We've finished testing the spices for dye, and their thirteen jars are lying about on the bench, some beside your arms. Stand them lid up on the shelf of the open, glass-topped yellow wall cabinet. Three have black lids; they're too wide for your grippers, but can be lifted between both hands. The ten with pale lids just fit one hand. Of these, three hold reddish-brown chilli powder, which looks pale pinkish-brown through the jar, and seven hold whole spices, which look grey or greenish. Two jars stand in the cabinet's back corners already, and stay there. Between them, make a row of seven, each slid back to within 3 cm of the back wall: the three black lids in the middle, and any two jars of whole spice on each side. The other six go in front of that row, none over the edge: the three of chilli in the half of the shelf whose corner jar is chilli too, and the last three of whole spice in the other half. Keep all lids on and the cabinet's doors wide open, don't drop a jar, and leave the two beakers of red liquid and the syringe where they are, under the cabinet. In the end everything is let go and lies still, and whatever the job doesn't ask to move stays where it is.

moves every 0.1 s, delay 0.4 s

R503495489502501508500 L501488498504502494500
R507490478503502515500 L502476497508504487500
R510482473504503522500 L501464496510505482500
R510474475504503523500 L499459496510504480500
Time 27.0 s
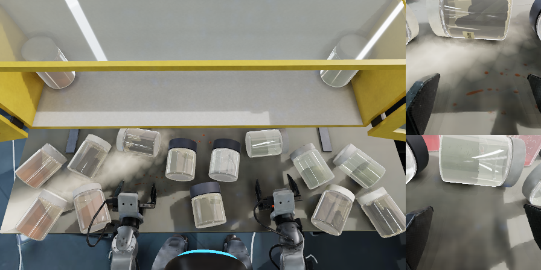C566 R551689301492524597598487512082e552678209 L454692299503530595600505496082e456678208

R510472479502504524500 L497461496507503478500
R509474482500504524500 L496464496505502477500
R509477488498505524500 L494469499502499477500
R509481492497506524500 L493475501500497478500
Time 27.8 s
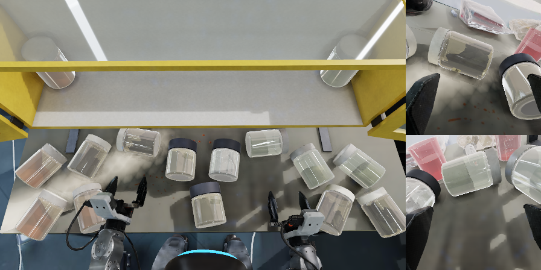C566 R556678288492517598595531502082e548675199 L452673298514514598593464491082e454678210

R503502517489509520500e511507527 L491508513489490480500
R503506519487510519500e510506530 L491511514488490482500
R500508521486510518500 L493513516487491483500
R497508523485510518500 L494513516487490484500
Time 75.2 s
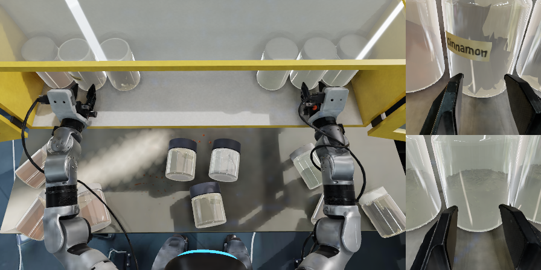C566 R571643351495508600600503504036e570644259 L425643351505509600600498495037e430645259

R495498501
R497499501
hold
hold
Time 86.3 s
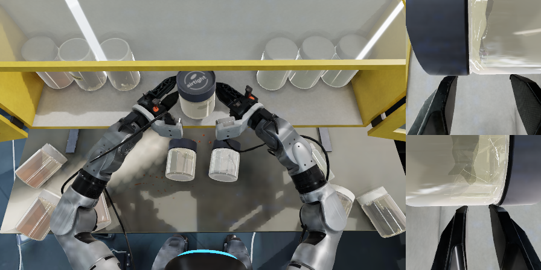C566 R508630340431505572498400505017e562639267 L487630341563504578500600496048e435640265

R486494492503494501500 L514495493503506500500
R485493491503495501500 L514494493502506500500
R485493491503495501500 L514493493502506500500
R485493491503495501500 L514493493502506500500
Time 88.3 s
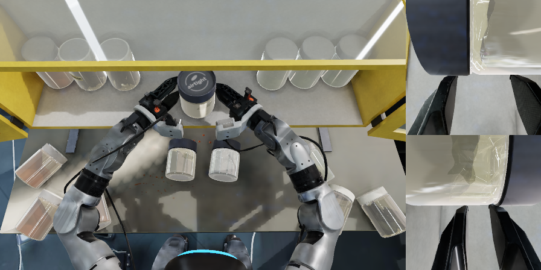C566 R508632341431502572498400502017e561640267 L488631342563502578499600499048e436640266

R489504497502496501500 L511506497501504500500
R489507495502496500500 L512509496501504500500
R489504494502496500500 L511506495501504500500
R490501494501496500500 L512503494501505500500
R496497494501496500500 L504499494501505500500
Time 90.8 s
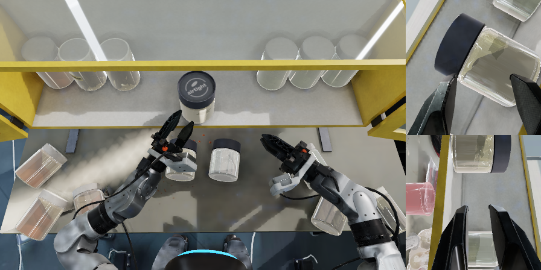C566 R536639310424502565498400501017e583635239 L494638323551478584552585491048e434657256

R509501505499504499500 L504507509490488485500
R507501504499504499500e501504498 L499506520487488488500
R505501503 L494506529486488490500
R502498502 L491507535485488492500
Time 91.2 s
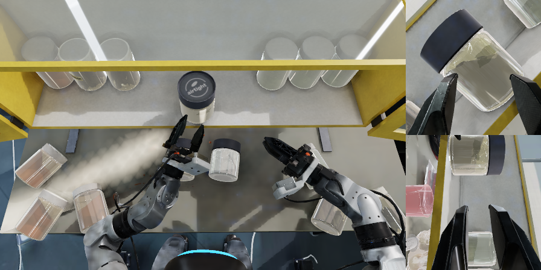C566 R535638309423500564500400500017e583635237 L497640323537477590570571490048e444665258

L491509536484489492500
L493508534485490492500
L493509531486491493500
L494508522489493496500
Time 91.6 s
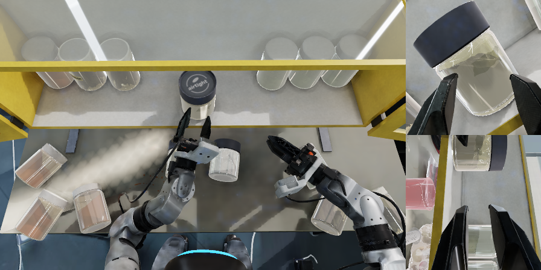C566 R538638310425501567499400500017e583635237 L499639331521486597583555490048e458667264

L494508518491494497500
L496506515492495498500
L497505514493496498500
L498503511494497499500
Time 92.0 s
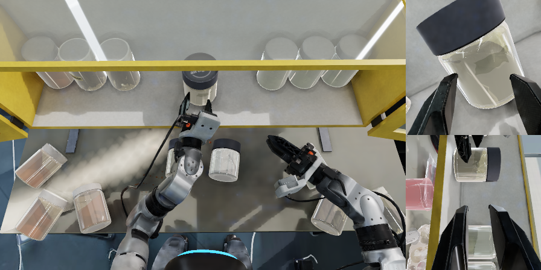C566 R537638310425501566499400501017e583635237 L498640340512498599589545490048e466663268

L498503509495497499500
L499502508496497499500
L500502508496498500500
L500500508497498500500
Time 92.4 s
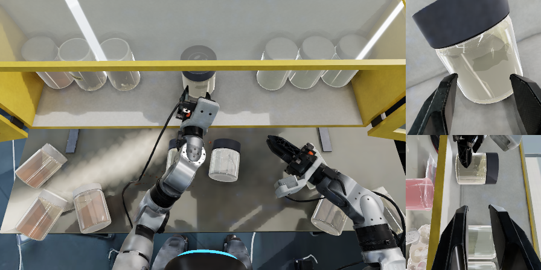C566 R537638310425501566499400501017e583635237 L497641346507507600592539491048e470659271

L501499506497498500500
L501500503
hold
hold
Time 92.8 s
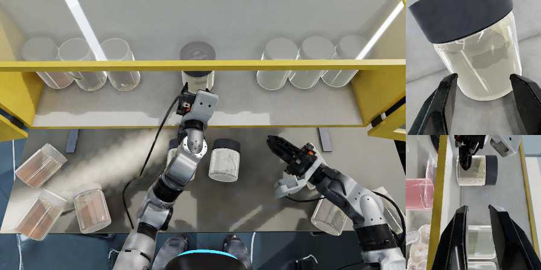C566 R537638310425501566499400501017e583635237 L497642349505511599593536492048e472657272

L501498499
L501498499501500503500
L502498499
L501498500
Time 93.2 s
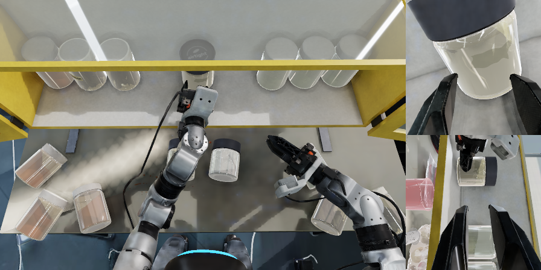C566 R537638310425501566499400501017e583635237 L497642350504513599594534492048e473655273

L500498500
hold
hold
hold
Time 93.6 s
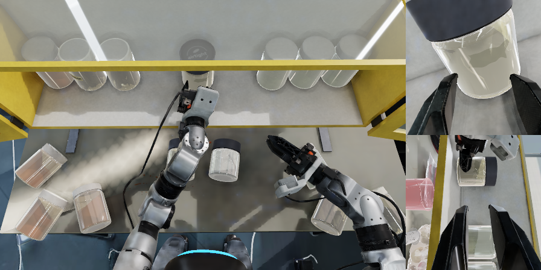C566 R537638310425501566499400501017e583635237 L497642350504513599593535492048e473655273

R498508502494501500530 L500499488500500500470
R496515503487501500530 L500500476500500500470
R494520504482502501518 L502500473498505502482
R493520504481502501500 L506501476496511505500
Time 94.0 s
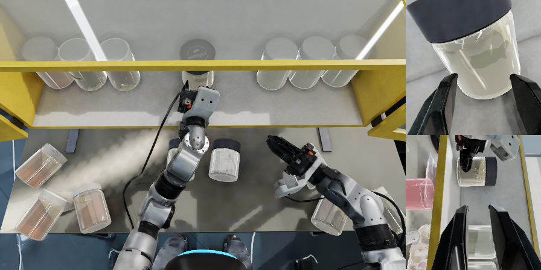C566 R537638310425501566499400501017e583635237 L497642350503513599593536492048e473656273

R494521504481503500500 L508503483493516507500
R494521503481503500500 L512506487492519508500
R495521502480503500500 L511507489490520509500
R495521501480503501500 L513504488491521509500
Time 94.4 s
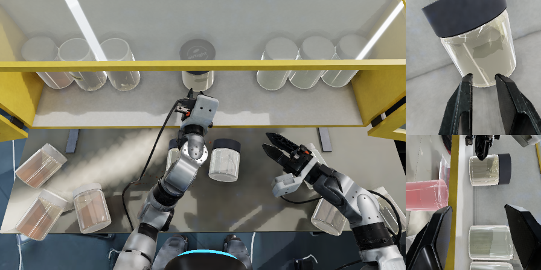C566 R536644312427513567499402518047e583636238 L497640343507513599591539489019e471657272

R495520501480503500500 L513505485490521509500
R496520501481503500500 L514505483490520509500
R496519500481503500500 L511505481489519509500
R497520499481503500500 L510505480489519509500
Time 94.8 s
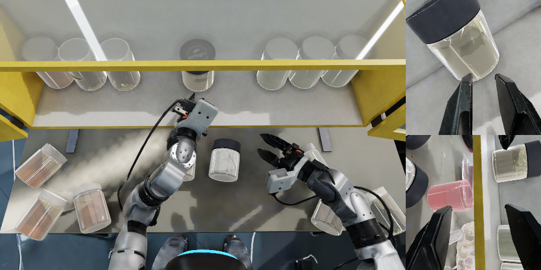C566 R534651312429527565501408539047e582636239 L499640339526522594581548466019e463653274

R496519498481503499500 L511507477489519508500
R497518498481503499500 L511507476489519508500
R497517497481503499500 L511508475488519508500
R497517496481503499500 L509510476488518509500
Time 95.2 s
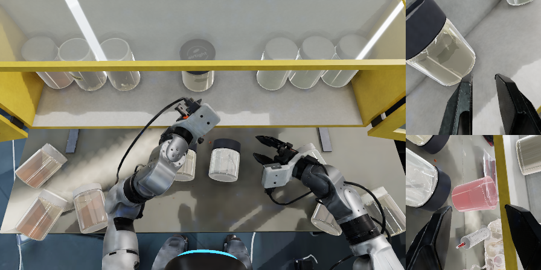C566 R533656313431539561503418557047e582637242 L502640333541534584566552447019e456646275

R498517496481503499500 L507515476487517509500
R498517495481503499500 L505518477487516509500
R498516495481504499500 L503522480487515509500e489485495
R499516495481504498500 L502525482487515510500e492488495
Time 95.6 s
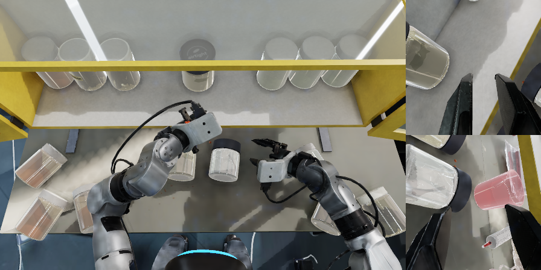C566 R532662312433552553505432573047e581637244 L505642325553549569545553428019e451639275

R499515494481504498500 L500530485487514510500
R499514493481504498500 L500535486487514510500
R500513493482504498500 L497535492489512509500
R500511494485504498500 L497531495490510508500
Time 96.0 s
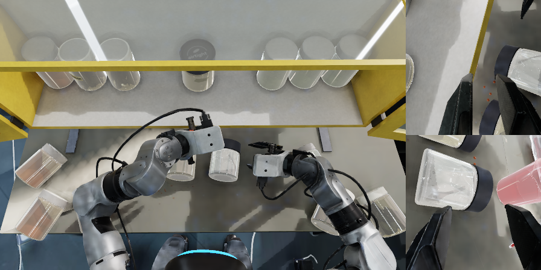C566 R530667310434563542508451587047e579638248 L507649317557565551521548415019e447633274

R499509496488503498500 L497526498492507506500
R500506498492502499500 L498516500495503503500
R500504498494501499500 L499511501496503502500
R500503498495501499500 L498511501496502501500
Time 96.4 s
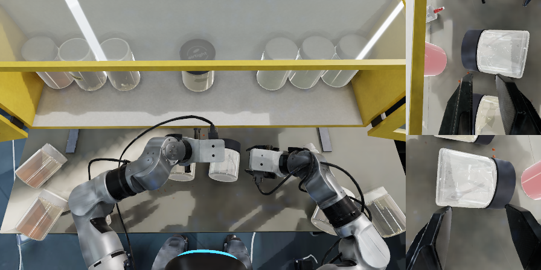C566 R530672307436571530512470595047e577638251 L506661311554579530499536407019e446632274

R500503499495501498500 L498512501496502501500
R499502499496501499500 L499509501497501501500
R500502499497501499500 L500508501497501500500
R499501499497500499500 L500507501497501500500
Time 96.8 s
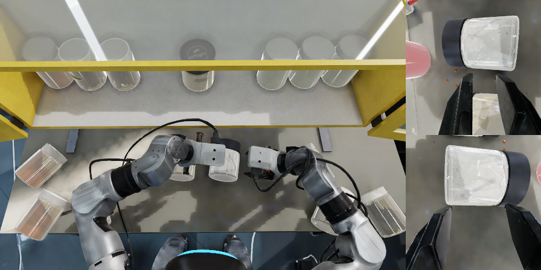C566 R529674306437574524514481597047e576638253 L506668309549585521489530405019e447633274

R499501499497500499500 L499506502498501500500
R499501500497500499500 L499507502497500500500
R500501500 L500505502
L500502502
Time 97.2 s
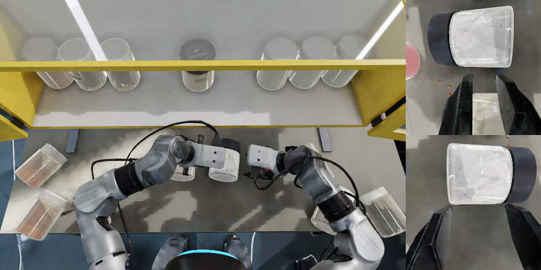C566 R529675306438576521516486598047e576638254 L505672309546587517484527405019e448633274

L500499502
L501498503
L500498503
L500498503
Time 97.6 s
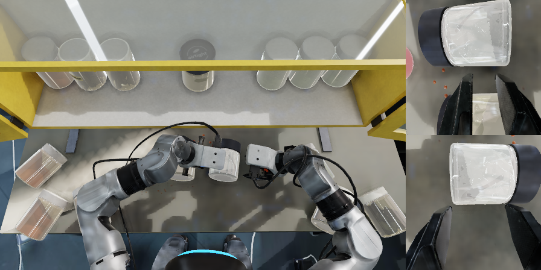C566 R529676305438576518516489598047e575638254 L505675308545588514482524405019e448634275

L501497502
L501497502
hold
hold
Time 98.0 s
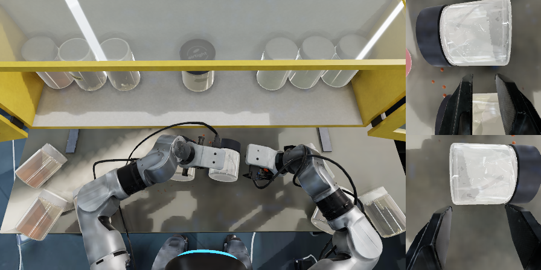C566 R529676305438577518516489598047e575638254 L505676308545588514483524404019e448634275

hold
hold
R500511504 L500510504
R499522509500498499500 L499520509501499500500
